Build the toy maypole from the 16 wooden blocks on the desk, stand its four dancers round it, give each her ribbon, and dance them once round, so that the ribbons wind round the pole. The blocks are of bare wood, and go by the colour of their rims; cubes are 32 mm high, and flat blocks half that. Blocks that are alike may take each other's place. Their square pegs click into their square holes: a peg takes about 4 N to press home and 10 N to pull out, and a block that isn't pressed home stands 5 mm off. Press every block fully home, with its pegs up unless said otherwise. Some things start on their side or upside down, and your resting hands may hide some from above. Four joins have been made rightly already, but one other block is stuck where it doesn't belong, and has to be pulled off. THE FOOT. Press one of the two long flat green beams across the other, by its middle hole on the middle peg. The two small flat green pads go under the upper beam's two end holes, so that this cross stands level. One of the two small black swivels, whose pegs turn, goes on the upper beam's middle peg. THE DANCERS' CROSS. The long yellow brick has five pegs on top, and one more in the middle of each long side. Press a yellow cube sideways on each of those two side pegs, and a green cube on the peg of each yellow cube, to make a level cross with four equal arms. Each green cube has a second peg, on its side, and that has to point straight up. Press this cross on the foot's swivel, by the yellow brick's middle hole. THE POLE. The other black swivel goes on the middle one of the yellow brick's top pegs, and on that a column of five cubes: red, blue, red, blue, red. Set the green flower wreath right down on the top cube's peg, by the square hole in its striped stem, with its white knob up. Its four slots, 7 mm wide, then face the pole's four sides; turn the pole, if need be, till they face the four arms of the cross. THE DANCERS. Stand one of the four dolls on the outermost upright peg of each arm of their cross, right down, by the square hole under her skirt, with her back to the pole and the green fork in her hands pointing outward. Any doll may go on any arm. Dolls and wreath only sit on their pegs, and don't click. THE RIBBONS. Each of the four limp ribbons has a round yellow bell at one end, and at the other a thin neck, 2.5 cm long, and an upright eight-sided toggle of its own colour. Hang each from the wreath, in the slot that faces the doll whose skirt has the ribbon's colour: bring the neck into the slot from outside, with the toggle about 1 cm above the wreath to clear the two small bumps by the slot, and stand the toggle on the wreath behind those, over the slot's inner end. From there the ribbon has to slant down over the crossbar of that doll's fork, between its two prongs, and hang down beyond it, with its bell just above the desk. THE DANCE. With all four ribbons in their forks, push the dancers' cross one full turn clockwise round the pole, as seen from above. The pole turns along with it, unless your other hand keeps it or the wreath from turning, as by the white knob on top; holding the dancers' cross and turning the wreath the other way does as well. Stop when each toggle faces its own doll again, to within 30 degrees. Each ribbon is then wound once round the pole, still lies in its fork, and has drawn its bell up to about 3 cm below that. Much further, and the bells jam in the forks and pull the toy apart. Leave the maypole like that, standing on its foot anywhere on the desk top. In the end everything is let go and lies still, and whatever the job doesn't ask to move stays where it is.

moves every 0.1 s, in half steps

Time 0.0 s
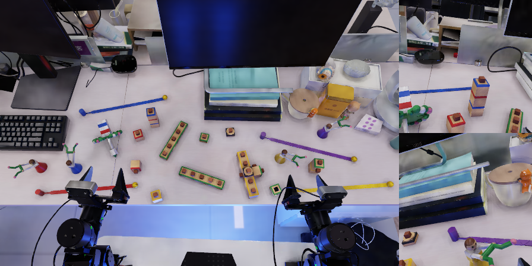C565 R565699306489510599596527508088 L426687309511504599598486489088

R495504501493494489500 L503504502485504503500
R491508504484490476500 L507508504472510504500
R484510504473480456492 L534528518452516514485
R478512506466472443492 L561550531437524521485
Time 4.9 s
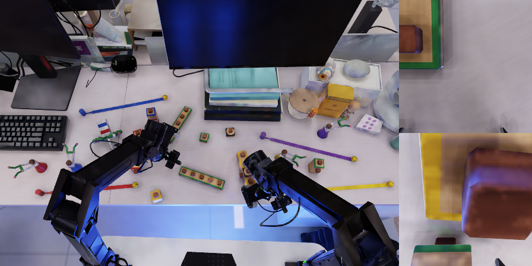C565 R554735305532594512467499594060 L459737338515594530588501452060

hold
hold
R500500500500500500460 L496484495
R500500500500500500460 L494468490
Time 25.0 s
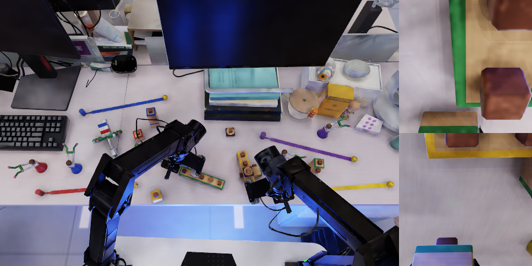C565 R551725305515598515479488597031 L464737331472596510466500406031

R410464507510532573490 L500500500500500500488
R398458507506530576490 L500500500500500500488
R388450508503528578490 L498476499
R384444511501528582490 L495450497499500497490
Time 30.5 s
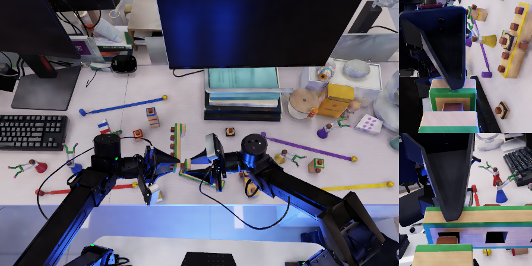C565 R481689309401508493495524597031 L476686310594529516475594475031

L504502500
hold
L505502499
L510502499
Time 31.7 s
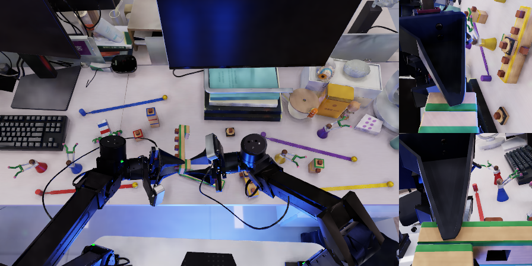C565 R480689309401508493495525597031 L479688310594529515476593474031

R489488491505496503490 L511498490501506498490
R487488490505496503490 L511498490501506498490
R487488490505496503490 L511498490501506498490
R487486490505496503490 L511496490501506498490
R489486491505496503490 L511496490501506498490
R489488491505496503490 L511498490501506498490
R496494495503498502490 L505496496501504498490
R502498501500500500490 L501494503503500499490
R502498501500500500523 L501494503
R500498500502500501523 L502494501
R500498500502500501516 L500496500
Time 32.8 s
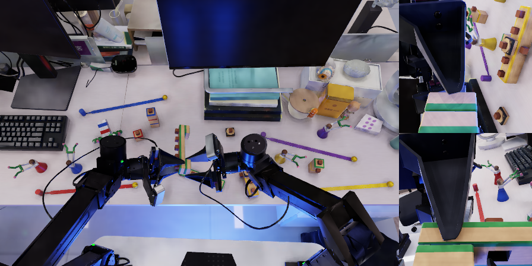C565 R480689309401508492495525597051 L479688310594529515476593474031

L500496500
L502496501
L502496501
L500496500
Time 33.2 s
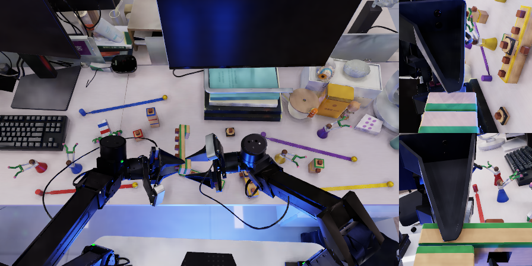C565 R480689309401508492495525597053 L479688310595529516476594474031

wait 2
R528498503
R557496506
R573512529488518486500 L494516503501500514490
R576532549475536471500 L487536506502498529490
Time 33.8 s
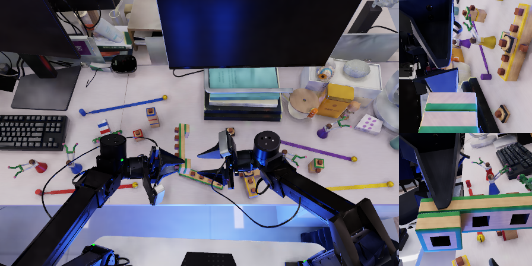C565 R491690313401512499503529596053 L479688311593533516472593476031

R562556564465552461500 L473572510502494552490
R551566572462560454500 L464596509501492570490
R544566575466562452500 L459606511503496578490
R549564575468564451500 L456608511502500580490
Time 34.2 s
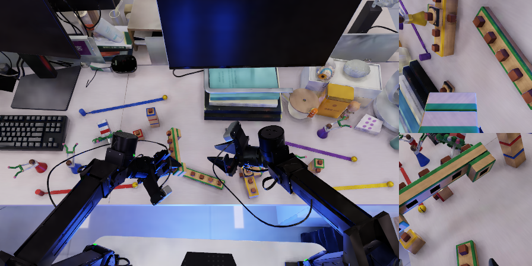C565 R500701326414542529546541579053 L474704313571567519437574476031

R550566573469564449505 L454606510503508578490
R551568572469564449505 L453600509503514578490
R553570571472566449500 L453594509505518577490
R556568570475566448500 L453590509505522577490
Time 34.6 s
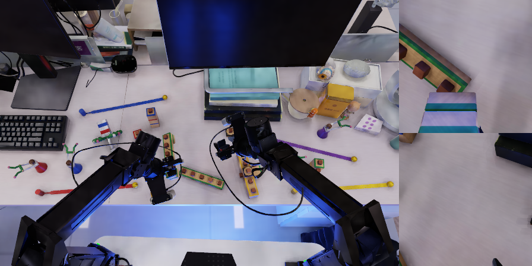C565 R509713340449572548584530545057 L467722316534593516408536486031

R558566571480564444500 L461572507506526573490
R561566571482562440500 L467556504506528569490
R549550547488546453500 L478540498504516544490
R539532525492532470500 L480534498501506522490
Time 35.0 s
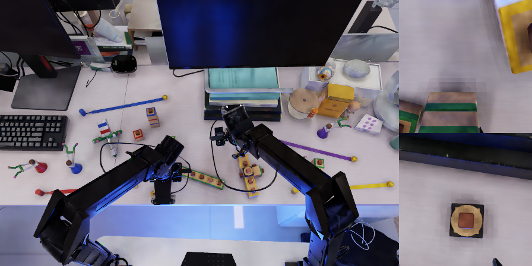C565 R517724352490586550599503513057 L464731316505598517400504502031

R522510510496516486500 L485524498499500509490
R511500504500508493500 L488520497499500506490
R504498500 L487512495499500506490
R504498500 L487508495499500506490
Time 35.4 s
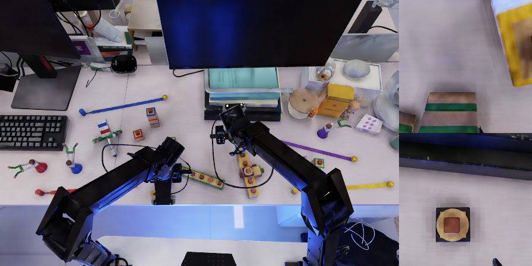C565 R518725353496587550600500509057 L464733317504598517400504502031

R505498499 L487506495499500506490
R505498499 L486506496499498506490
R504498500 L486506496499498506490
L489506496499498506490
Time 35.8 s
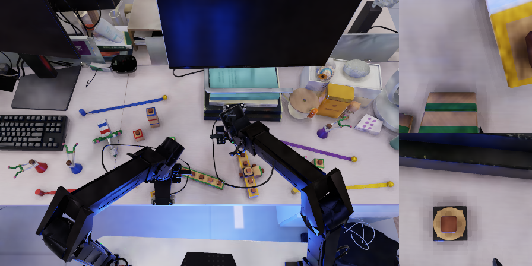C565 R519725353497587550600499508057 L463734317503598517400503502031

L491504495
L491504495
L493504496
L493504496
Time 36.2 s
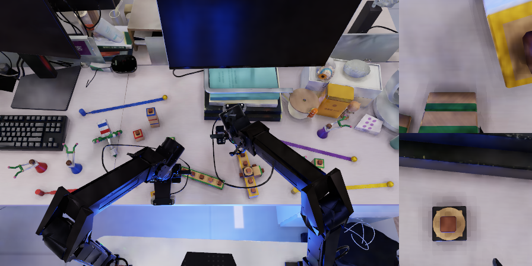C565 R519725353497587550600499508057 L463734317502598518400502502031

L495504497
L497504498
L497502498
L497502498
L497502498
R498514508 L497502498499500502525
R497528517 L497502498499500502525
R495552532 L503500499499500497517
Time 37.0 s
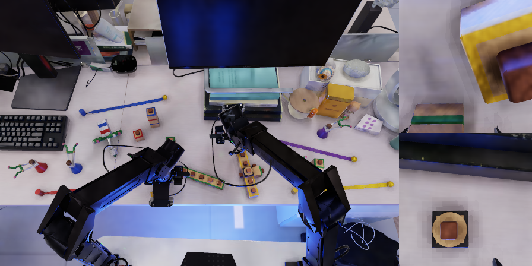C565 R518728355498587549600498508057 L461735315498599516400498501054

R494566541 L512494507502502492500
R494552534 L511472502501502494500
R496532523 L508452495
R495510513 L491428492504500498500
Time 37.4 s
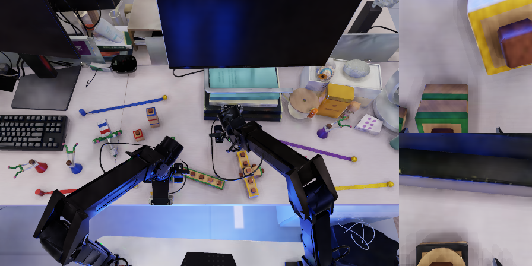C565 R518737360499587549600498507057 L461729316500599517400500501055

R496504507 L473416491505500499500
R496502502 L436450506512498500500
R497502501 L403492522515496502500
R497504501 L391514531519498504500
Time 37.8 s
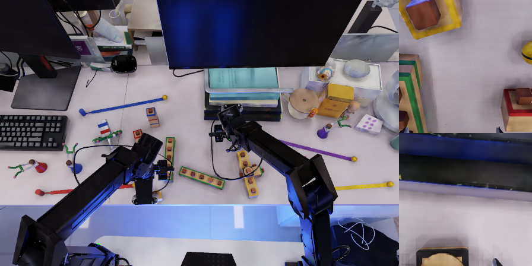C565 R518737360498587550600498507057 L447722317500597523400500497055

R497504501 L396512539522500502500
L429504535519502500500
L461502523514504499500
L490498513508506498500
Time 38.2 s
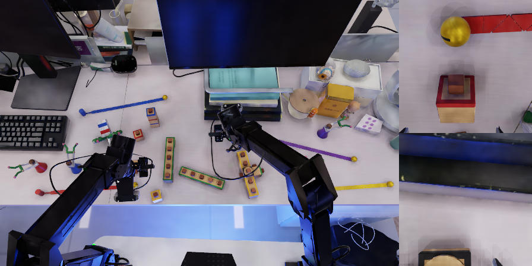C565 R518737360497587550600499507057 L434724321498595532400500496055

L500496507504504498500
L504496505
L503496506
L503496506
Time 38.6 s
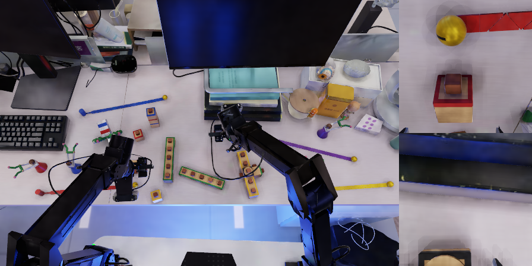C565 R518737360497587550600499508057 L434724321499595532400500497055

L504496505
L502496504
L502498504
hold
